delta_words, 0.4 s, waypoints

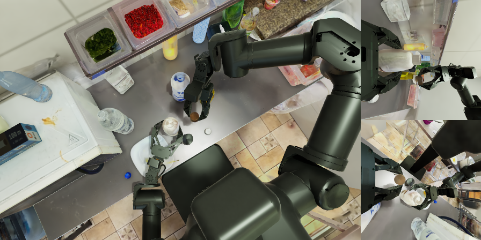R 61 772 141, -10 81 -58, -90 17 39, 38. L -35 836 129, 33 3 94, 94 0 -33, 74. Camera 1006, 0 99 16, 100 0 0

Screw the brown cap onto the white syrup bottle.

R left 75 up 54 near 14 tipaway 13 ccw 9 tipleft 6 close 12 L right 0 close 12
